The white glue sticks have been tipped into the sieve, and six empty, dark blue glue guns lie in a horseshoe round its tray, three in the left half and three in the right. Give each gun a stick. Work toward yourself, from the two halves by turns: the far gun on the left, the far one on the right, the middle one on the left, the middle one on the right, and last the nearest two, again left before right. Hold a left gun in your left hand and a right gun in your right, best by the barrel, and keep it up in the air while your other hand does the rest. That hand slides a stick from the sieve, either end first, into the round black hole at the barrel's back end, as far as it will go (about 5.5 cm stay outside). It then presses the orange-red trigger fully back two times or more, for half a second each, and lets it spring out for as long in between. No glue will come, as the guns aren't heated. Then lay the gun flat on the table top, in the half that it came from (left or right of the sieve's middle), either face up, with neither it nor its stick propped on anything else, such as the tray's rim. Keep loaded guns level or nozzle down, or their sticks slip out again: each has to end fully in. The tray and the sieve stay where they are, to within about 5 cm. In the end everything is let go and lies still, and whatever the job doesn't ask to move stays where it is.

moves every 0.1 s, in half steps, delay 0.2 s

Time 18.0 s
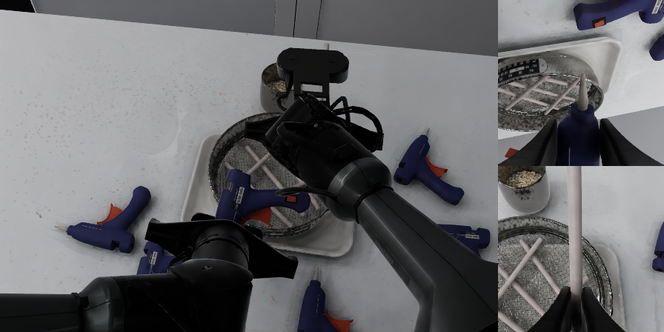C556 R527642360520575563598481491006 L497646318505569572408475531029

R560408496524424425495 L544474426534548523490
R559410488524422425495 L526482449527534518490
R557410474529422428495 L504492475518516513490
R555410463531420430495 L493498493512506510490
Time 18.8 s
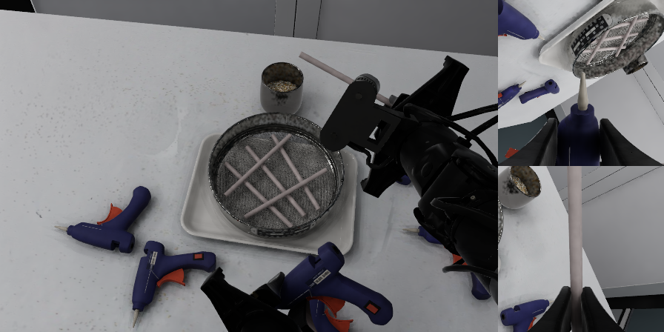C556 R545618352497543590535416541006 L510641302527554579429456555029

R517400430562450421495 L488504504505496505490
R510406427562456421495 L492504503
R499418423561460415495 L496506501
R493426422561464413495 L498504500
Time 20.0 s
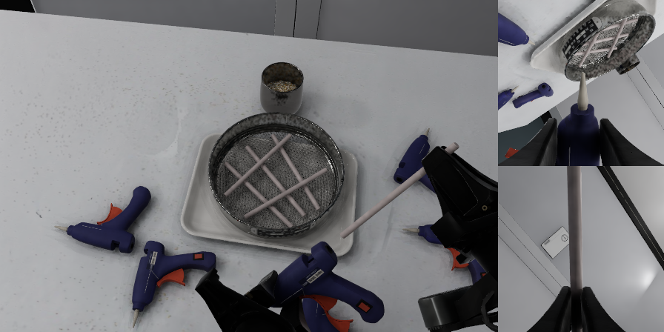C556 R538600318453499588428442462006 L508641302524553581430452552029

R509484503504506501495
R511484502504506501495
R509484503504506501495
R509486503504506501495
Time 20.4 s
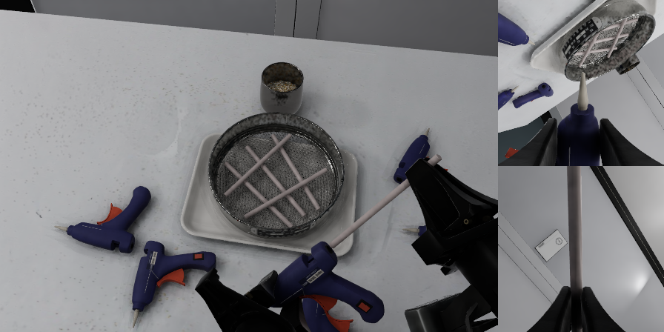C556 R536601317453499588428443461006 L508641302524553581430452552029

R509488503
R505490503
R502494502
R500494502
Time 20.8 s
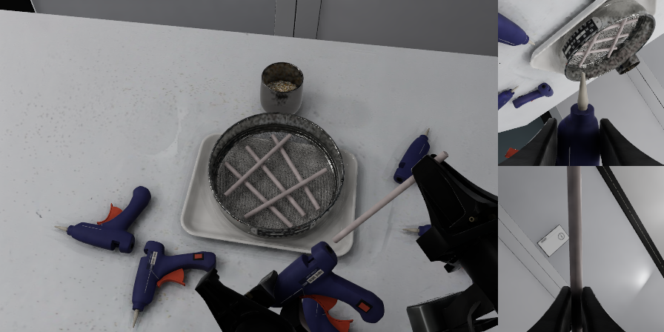C556 R538600318455498589428443462006 L508641302524553581430452552029

R500494500
R500496500
hold
hold
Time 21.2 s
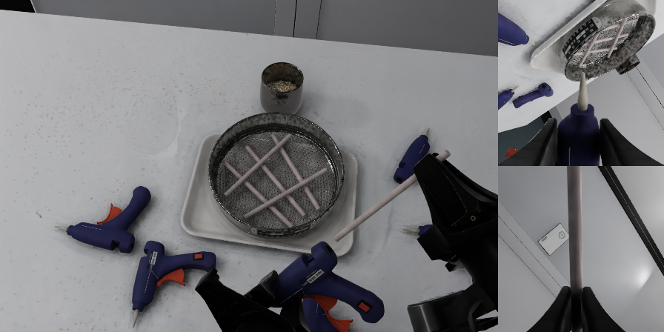C556 R538600318455497589427443462006 L508641302524553581430452552029

hold
R492500489506498497495
R486502476512500496495
R486508476510500498495
R487518482
R492520491
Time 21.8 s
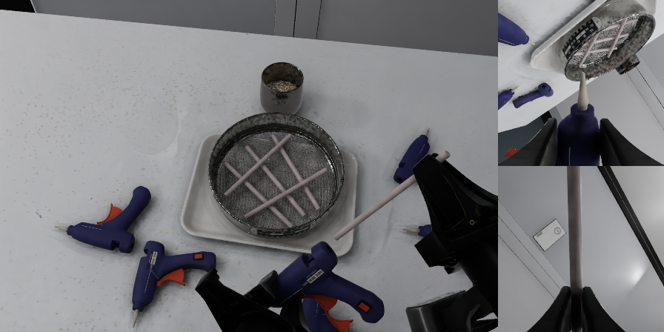C556 R536599315455493589426447458006 L508641302524553581430452552029

R495518495
R499514496
R502514498
R502514498
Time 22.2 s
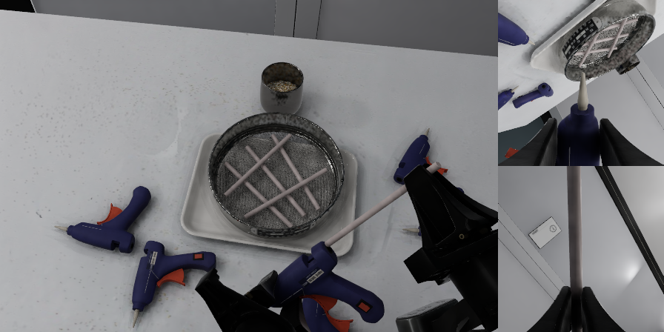C556 R535600315455492589427447458006 L508641302524553581430452552029

R502514498
R500512498
R499510496
R497508494
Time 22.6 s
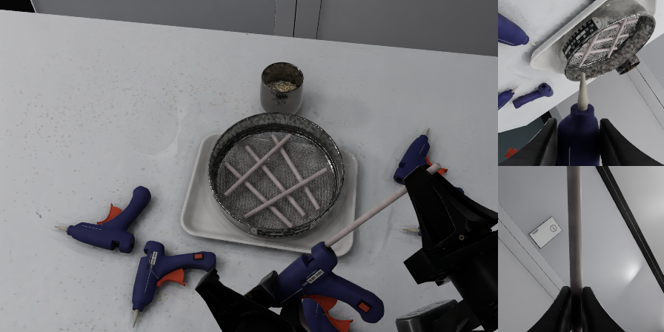C556 R535600314455492589427446458006 L508641302524553581430452552029

R497506494
R495504495
R495504495
R495504495
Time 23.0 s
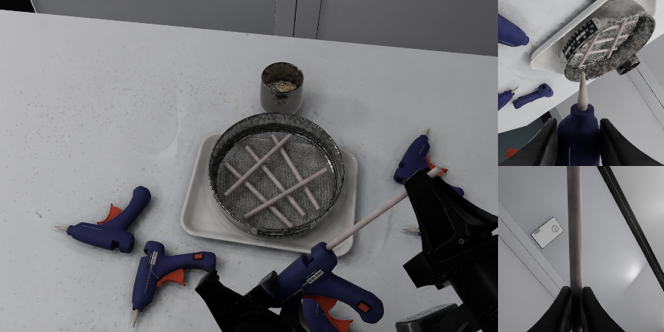C556 R535600314456492589426447459006 L508641302524553581430451552029

R495502497
R495502497
R495502497
R495502495
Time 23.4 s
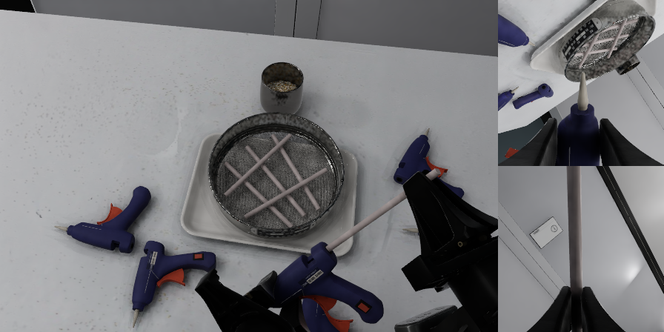C556 R535600313456493589426447459006 L508641302524553581430451552029

R495500495
R495500495
R495498495
R498502500495496507495
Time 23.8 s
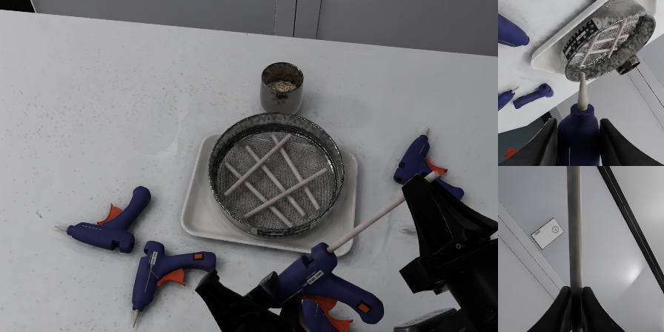C556 R535601313456493590425447460006 L508641302524553581430451552029

R501506506491492510495
R503512516485488517495
R504516524481484521495
R499510520487486516495
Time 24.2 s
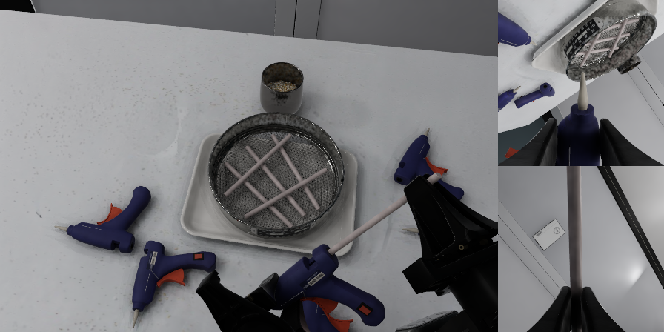C556 R536601313455495589427444460006 L508641302525553581430451553029

R496504511493490509495
R495498505499494504495
R494498503
R494498503
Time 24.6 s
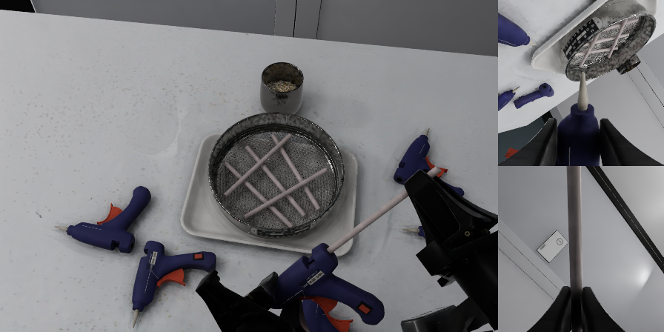C556 R536603316452497588433437461006 L508641302524553581430451552029

R494498503
R494496501
R496496499
hold
hold
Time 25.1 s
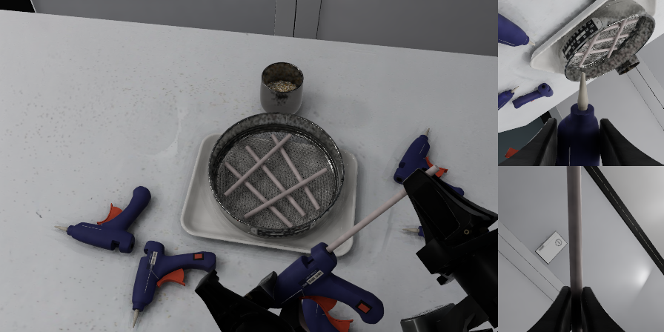C556 R536603316451497587434436460006 L508641302524553582430452552029

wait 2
R500508510490494504495
R500514522483486509495
R496520527478482512495
R496522527476482512495
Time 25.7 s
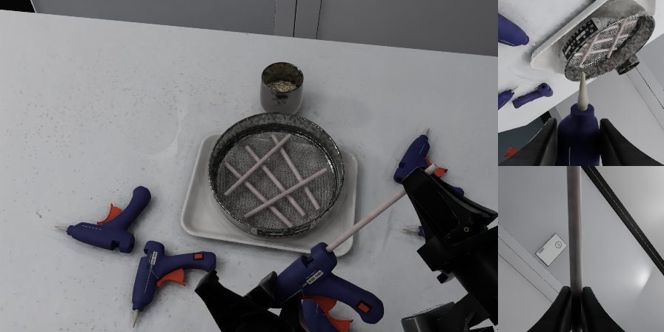C556 R536604317448499586436434461006 L508641302524553582430452552029

R495522517483488507495
R493518509488494504495
R490520500496500503495
R487524494499502504495
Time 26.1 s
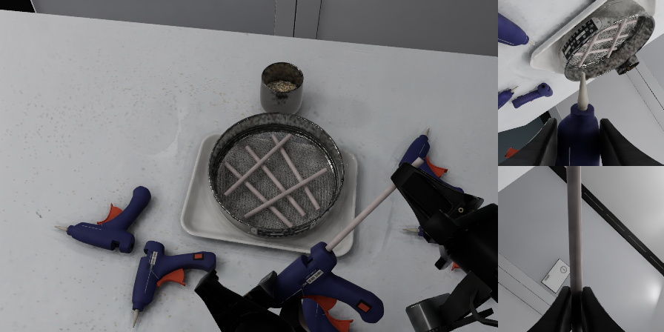C556 R534608321440506580444426464006 L508641302524553581430452552029

R480534487499504506495
R475542482497504507495
R468544479499504504495
R466544475501504504495
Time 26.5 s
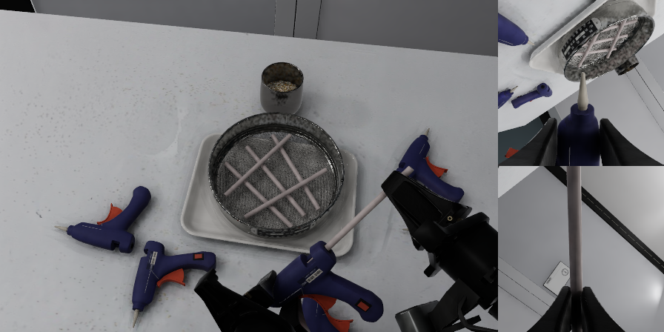C556 R532612319441505580446424465006 L507641302524553582429452552029

R466542475502506502495
R468538477502506502495
R475532482502506502495
R482526487502506500495
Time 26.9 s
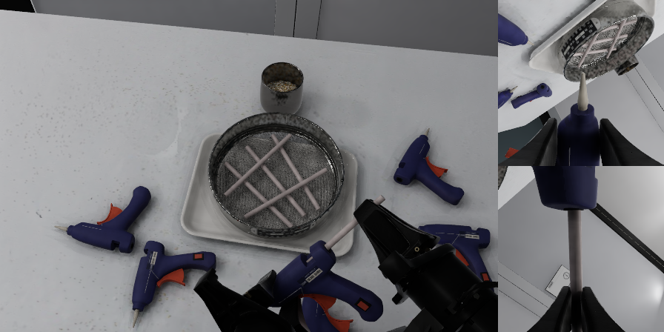C556 R525619315442503581447423465006 L507641302524553582429452552029

R490516491
R497508496
R497510496 L504502497
R497510496 L504502497
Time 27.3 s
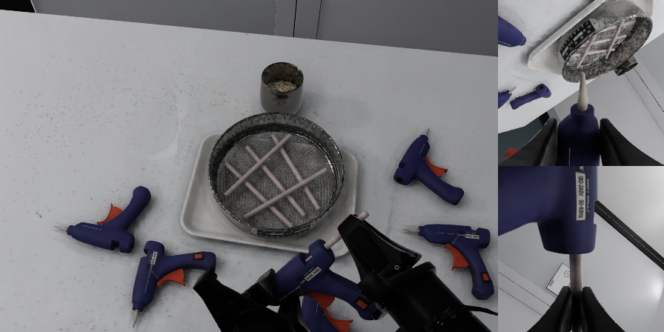C556 R523621314444502583447423465006 L507641303523553582429451551029

R497510496 L503502495
R497510496 L504500497
R497508496 L504500497
R497508496 L504500497
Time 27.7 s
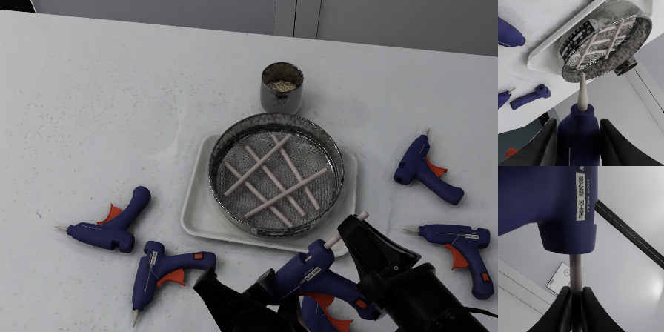C556 R523621314444501583446423465006 L507641303523553582430451551029

R497508496
R497506496
R498506498
R498506498
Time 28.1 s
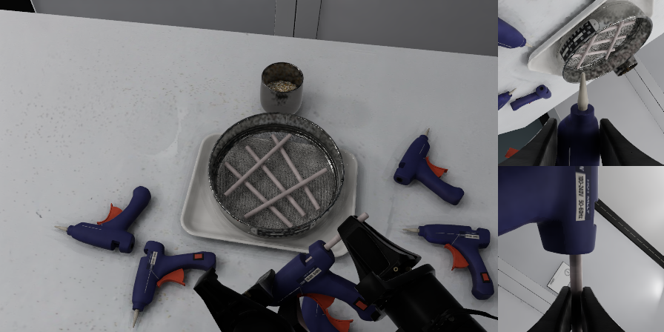C556 R523621314444502583446423465006 L507641303523553582430451552029

R498504498
R498504498500500498521
R500504498500500500521
R502504500500500500515
R509498505 L489500508
R509494507 L485502509
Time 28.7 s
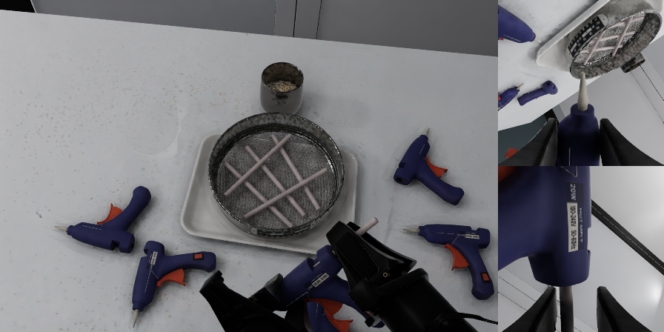C556 R521623312442503581446423465025 L509641301527553581430453554029

R507492505 L485502509
R507494503 L487502508
R521486494 L489502506
R536478482 L492502503
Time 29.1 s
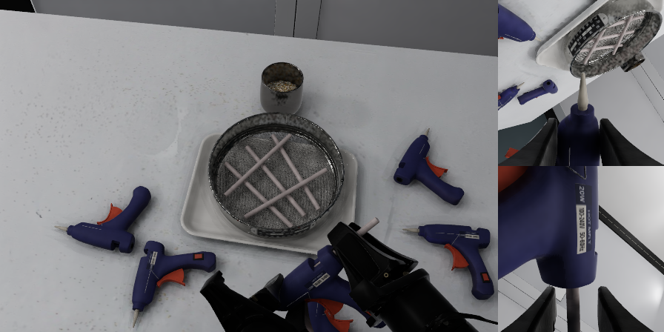C556 R522623313443503582446423465025 L509641301526553581430452553029

R549474468491504518540 L503496528502504502490
R553474455481504534540 L513490553505512503490
R544482460466508564536 L529468592506518501490
R532488470455510584516 L542448617508524497490
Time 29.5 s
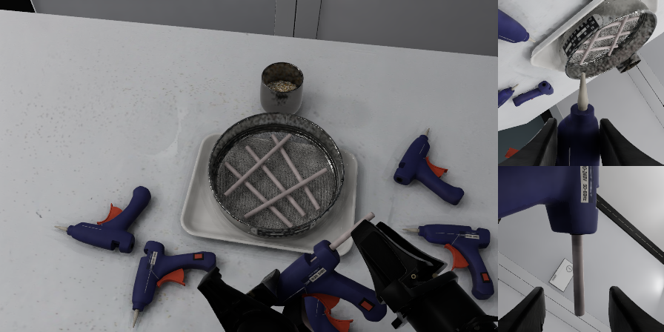C556 R531618310446501584450419469059 L508640305525552582430451552029

R527500481447512596505 L562428603507534491490
R530508487443512599500 L578414578508544487490
R532512495442512601500 L576424540508544487490
R529512501444510601500 L565438516508540489490
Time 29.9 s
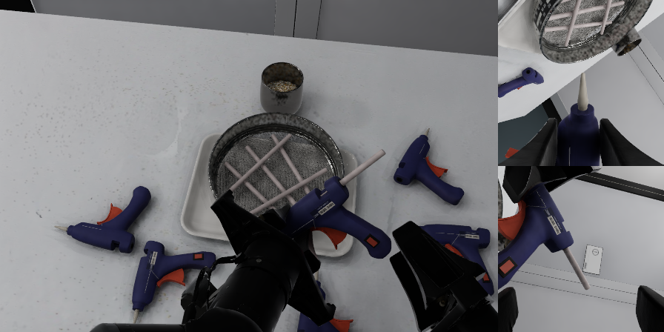C556 R537618307453499588494400496075 L514633324536549579436451559029

R518508513452506591500 L543460501505526493490
R512506524460504580500 L529474493503516495490
R499504533476502551500 L517482495501508496490
R492498538488502528500 L513484496501506496490
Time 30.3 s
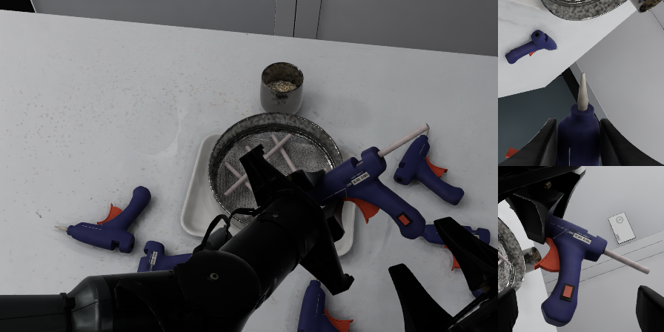C556 R542619308457501590543412521075 L521627326549546574444451567029

R490494528498502511500 L513484496501506496490
R497494519 L513484496501506496490
R502500510 L512486496501504496490
R501500506 L506490497
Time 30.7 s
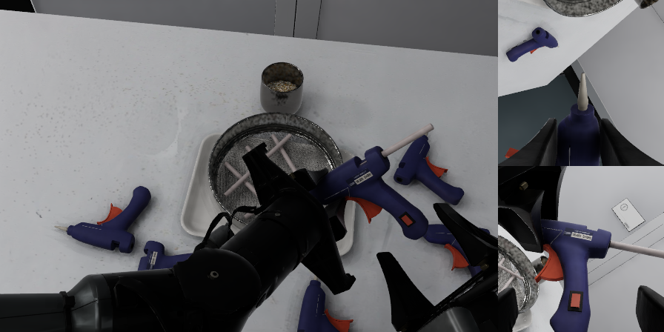C556 R540620313457501591554420526075 L521627326550546573445452568029

R501500506 L504494499
R501500506
R503500504
hold
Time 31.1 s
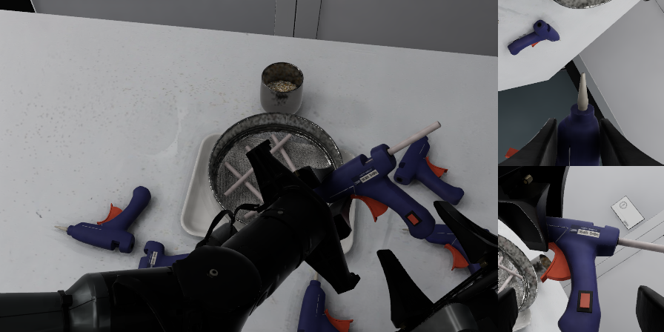C556 R541620313458501591554420526075 L522625326551545573445452568029

hold
hold
R487498522
R477496546500500502500
R475494555
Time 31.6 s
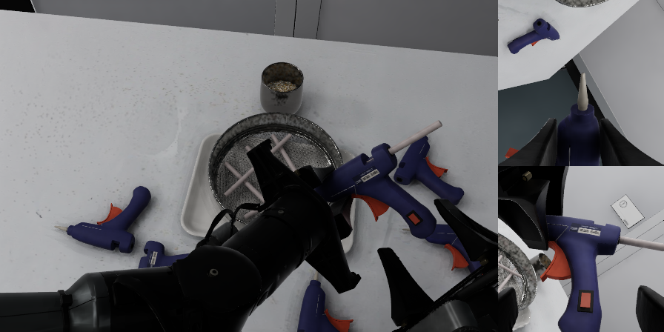C556 R541620314458501591553419526075 L522625326552545573445452568029

R480498552
R489500532500504500460
R496500515500504500460
R501500504500502500463
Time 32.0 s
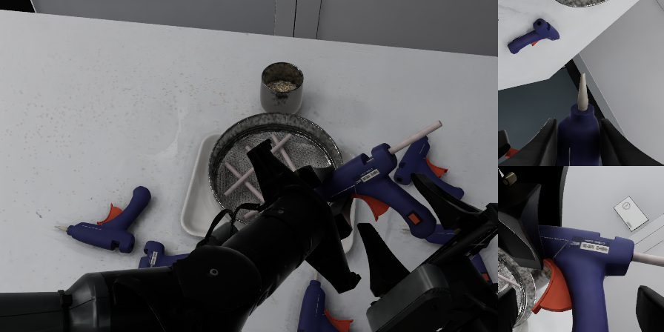C556 R536620322458502591554420526061 L522625326552545573445452568029

R502498502502502500482 L498504498
R500504498500500498492
R499504496500498498494
R500504498500500498494
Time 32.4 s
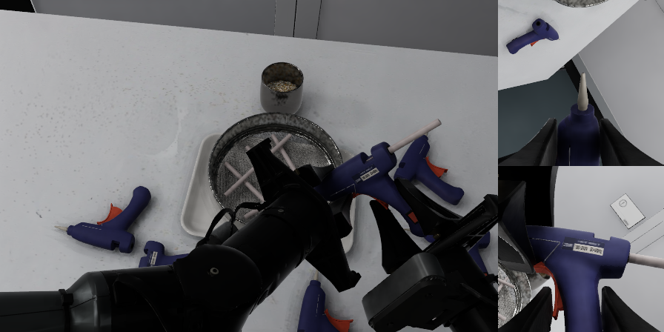C556 R537619323460501591555420525030 L522625326551545573445452568029

R497504496500498498494
R497504496500498498504
R500504498
R500502498
R500502498
hold
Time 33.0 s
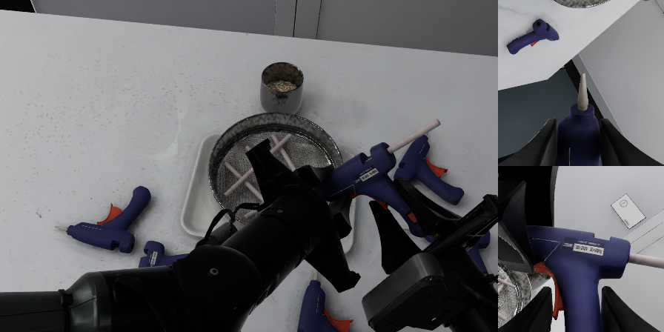C556 R536620323459501591555420525030 L522625326551545573444452568029

hold
R500500498500500500540
R500500498500500500540
R500498500500500502530
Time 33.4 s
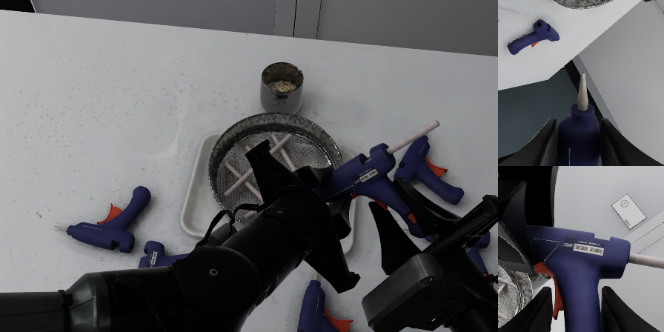C556 R536620323459502591554420526042 L522625326551545573444452568029

R503494504501502504510
R503494504
R502494502
R502494502
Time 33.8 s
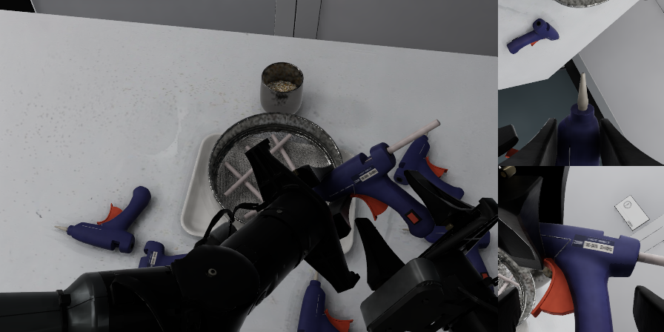C556 R536621323458502591553419526071 L522625326551545573445452568029

R500496502
hold
hold
hold
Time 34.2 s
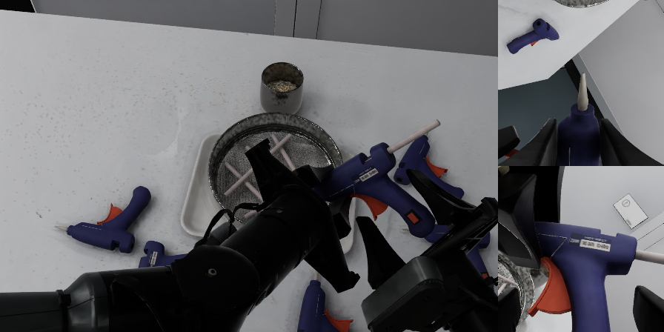C556 R537620323459502591554420526071 L522625326551545573445452568029

hold
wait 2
R500498500500500500460
R500498500500500500460
R500498500500500500466
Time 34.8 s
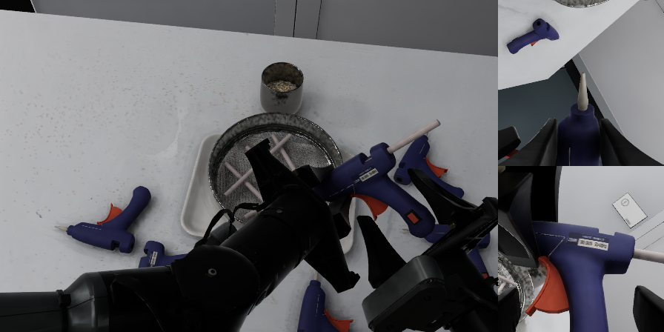C556 R537620323459502591554420526058 L522625326551545573445452568029

R500496500502500500485
R498502498500498498494
R498502498500498498494
R498502498500498498494
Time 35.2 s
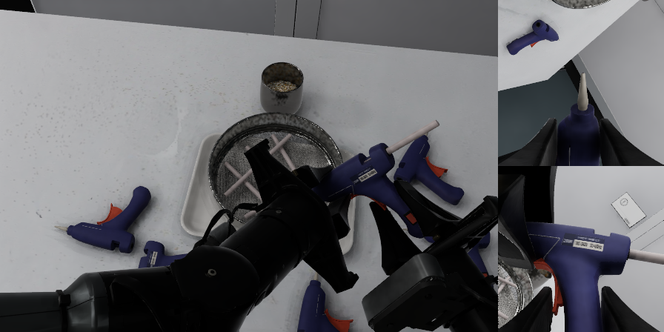C556 R537620323460501592555421526030 L522625326551545573445452568029

R498500498500500498504
hold
hold
hold
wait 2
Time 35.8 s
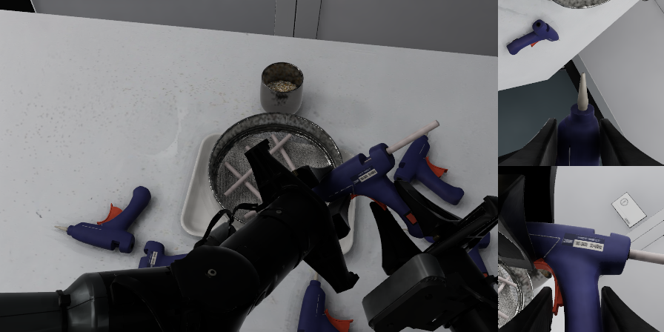C556 R537620323460502592555421526030 L522625326551545573445452568029

hold
hold
hold
R500502500500500500540
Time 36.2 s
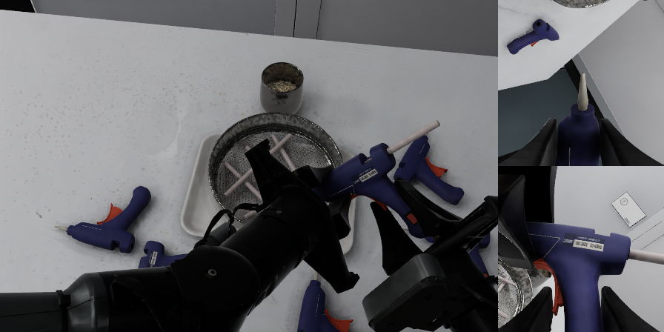C556 R537620323460502592555420525030 L522625326551545573445452568029

R500502500500498500540
R502502502500500500534
R502500502500500502514
R505500503
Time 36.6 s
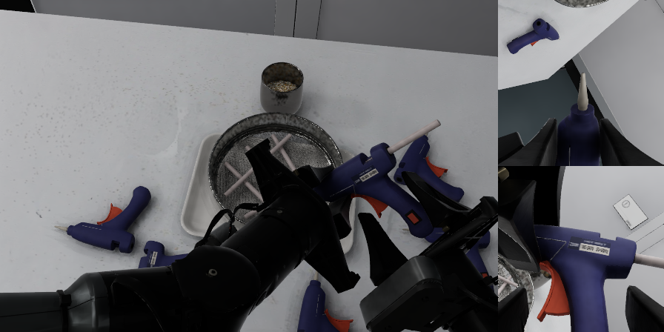C556 R536620323458502591553419526072 L522625326551545573445452568029

R505500503
R504500501
R504500501
R504500501
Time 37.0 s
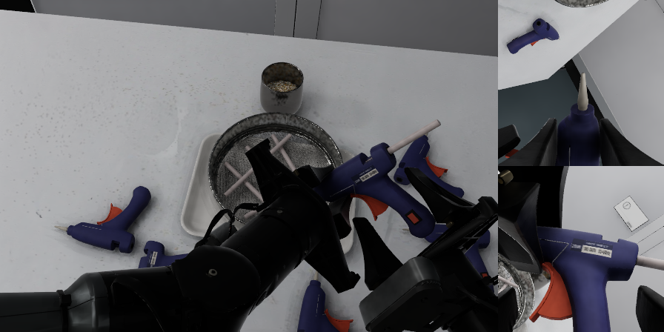C556 R536620323458502591553419526075 L522625326551545573445452568029

hold
R514500475 L485510521489486496490
R528496447 L468520542480472491490
R551502453487508510476 L439536571466446481490
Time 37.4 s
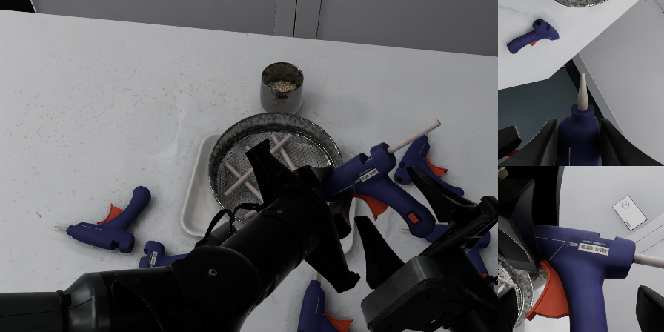C556 R537620323460501591554420525075 L522625326551545573444453568029

R566508471477516518476 L412550592458426477490
R572530543459530531488 L392564597451410472490
R573548599444540542500 L385572592446406470490
R561568638436546545500 L384576582446404468490
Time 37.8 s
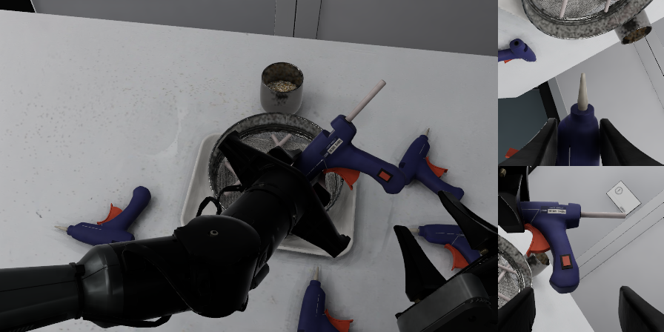C556 R548620319467507594564428527052 L511632339531556577419472552029

R551586650433550546500 L384578572448404466490
R536602644429552536500 L384578568450402466490
R529608639426554529500 L384580568452402465490
R535600626428556518500 L383578566454402465490
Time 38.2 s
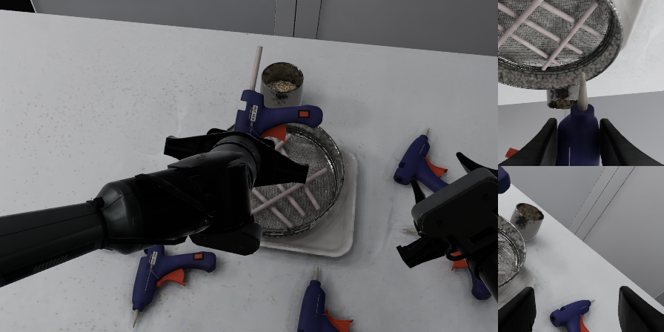C556 R557634343487536593586457528052 L493644352502574567400497506029

R541588615431560509500 L385578562455402463490
R553570603438570514500 L387574555457402460490
R560556595445578521500 L391570552459402458490
R554552578451584534500 L395570550459404458490
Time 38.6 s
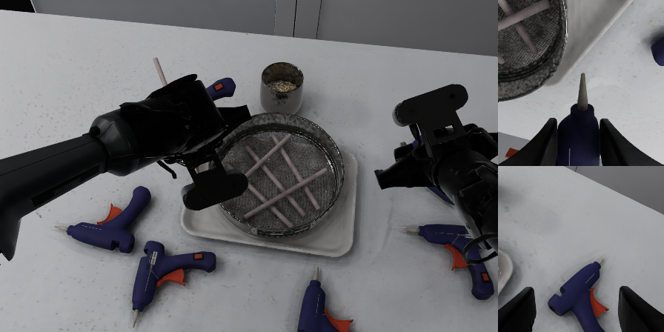C556 R563650364510568573596474511052 L475656364487589543413510452029

R543550564457586544500 L400572547460406456490
R527548540463576547500 L432584531468430469490
R516544524467568546500 L464596518476456480490
R506532509476548536500 L493582505486480490490
